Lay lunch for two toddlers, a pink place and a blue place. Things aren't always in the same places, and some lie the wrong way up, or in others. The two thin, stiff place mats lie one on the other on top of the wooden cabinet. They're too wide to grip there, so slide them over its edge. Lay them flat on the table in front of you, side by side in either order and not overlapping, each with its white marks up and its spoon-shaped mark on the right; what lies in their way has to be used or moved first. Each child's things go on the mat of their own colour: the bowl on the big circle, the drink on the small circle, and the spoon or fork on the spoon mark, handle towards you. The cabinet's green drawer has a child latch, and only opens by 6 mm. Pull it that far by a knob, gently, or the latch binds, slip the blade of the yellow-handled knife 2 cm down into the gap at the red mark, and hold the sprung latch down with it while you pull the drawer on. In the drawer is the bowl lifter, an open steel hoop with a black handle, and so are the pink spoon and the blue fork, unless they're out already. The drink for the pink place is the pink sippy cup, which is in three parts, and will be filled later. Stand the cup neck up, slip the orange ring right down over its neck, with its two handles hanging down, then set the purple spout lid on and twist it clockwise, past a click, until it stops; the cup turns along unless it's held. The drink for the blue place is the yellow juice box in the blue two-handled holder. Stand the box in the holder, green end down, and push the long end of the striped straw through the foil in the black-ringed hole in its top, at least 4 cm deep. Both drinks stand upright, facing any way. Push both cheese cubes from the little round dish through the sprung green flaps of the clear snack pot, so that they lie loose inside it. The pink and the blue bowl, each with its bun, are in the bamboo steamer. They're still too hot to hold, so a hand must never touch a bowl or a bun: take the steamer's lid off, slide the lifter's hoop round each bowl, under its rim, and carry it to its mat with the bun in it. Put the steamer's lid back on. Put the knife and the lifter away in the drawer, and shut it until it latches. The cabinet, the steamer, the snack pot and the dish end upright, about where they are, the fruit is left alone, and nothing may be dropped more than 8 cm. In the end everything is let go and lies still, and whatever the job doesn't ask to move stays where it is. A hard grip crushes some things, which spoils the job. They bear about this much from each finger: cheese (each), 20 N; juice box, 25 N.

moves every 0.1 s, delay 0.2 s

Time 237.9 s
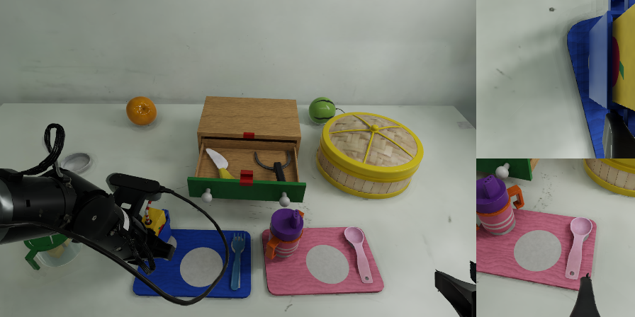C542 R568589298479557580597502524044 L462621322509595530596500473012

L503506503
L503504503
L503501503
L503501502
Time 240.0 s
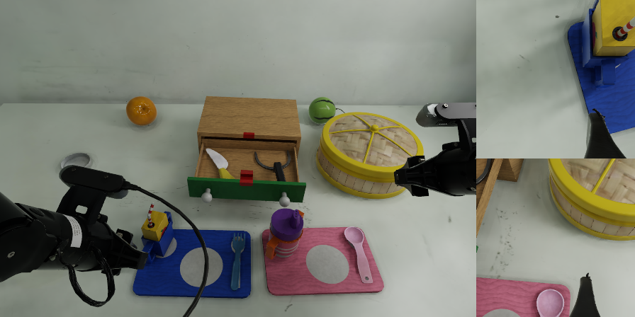C542 R571588342490576564599503512044 L456602311514586549596500473032

R513498572488509499500 L472473469524498493500
R512499564488508499500 L478481475518498495500
R511500548490506499500 L486493485509498498500
R509500536492505499500 L492500492
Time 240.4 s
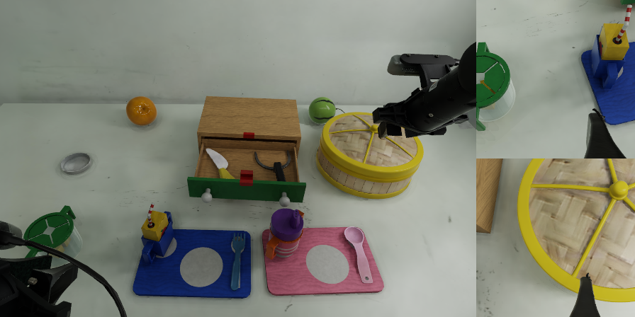C542 R574587372497585553600502502044 L445589298520560578597500475032

R508501519495503500500 L496503496
R506501508498502500500 L497504497
R505500502 L497504497
R504499502 L497504498
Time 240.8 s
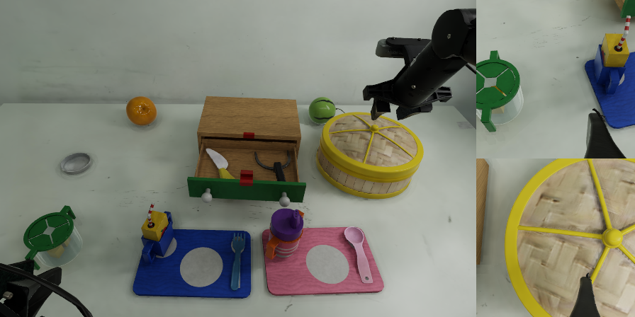C542 R575587380500588547600501499044 L444588296520557580597500475032

R504499502 L498504498
R504499502 L499502499
R504500501
R502500501
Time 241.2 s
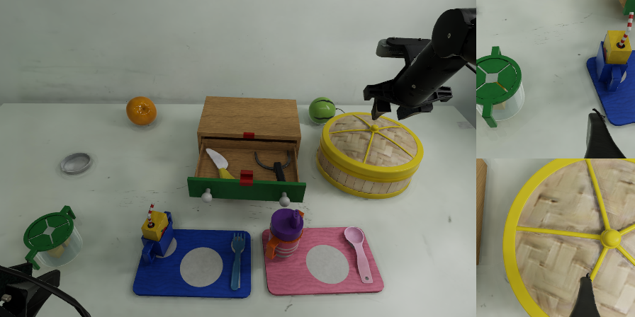C542 R575587381500588547600501499044 L443589296519558579597500476032

hold
hold
hold
hold
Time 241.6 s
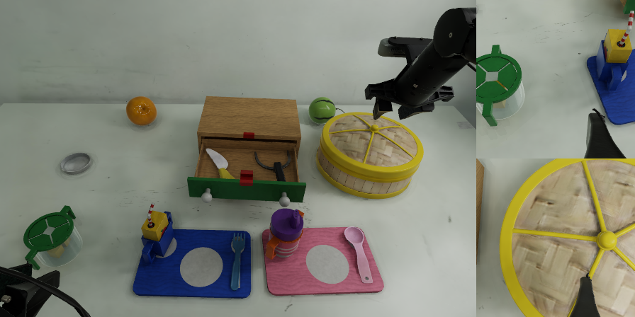C542 R576587381500588547600501498044 L443589296519558579597500477032

R503516509
R506531519
R506537523
R503535523
R500525519
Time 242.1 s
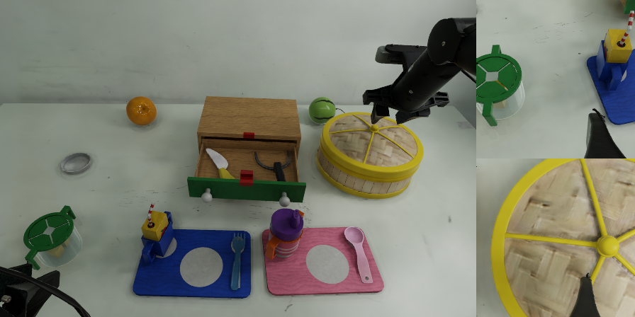C542 R577596384501589545600501497044 L443589296519558579597500476032

R499518517
R499509512
R499502508
R499498505
